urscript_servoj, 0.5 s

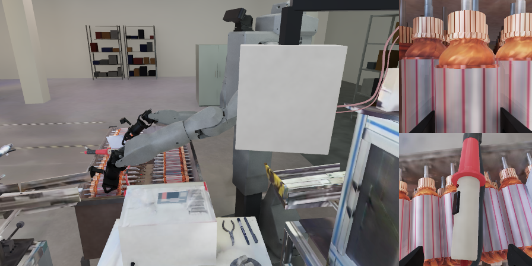R joints -10 -5 2 91 -29 -50 -33, 687 -284 164, 69 -22 -69, -32 -95 -2, 67. L joints 55 10 -64 -29 76 44 3, 806 48 69, 33 -40 -86, -18 -92 36, 48. Camera 765 1237 747, -32 -88 -34, -94 34 0
servoj([-0.1759, -0.0943, 0.0269, 1.5799, -0.5025, -0.8704, -0.5675]) # right
rq_move(65) # right
servoj([0.9550, 0.1742, -1.1214, -0.5102, 1.3209, 0.7726, 0.0606]) # left
rq_move(120) # left

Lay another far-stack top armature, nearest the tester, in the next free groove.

rq_move(62) # right
servoj([0.9325, 0.2179, -1.0764, -0.6702, 1.3153, 0.6301, -0.1046]) # left
rq_move(249) # left
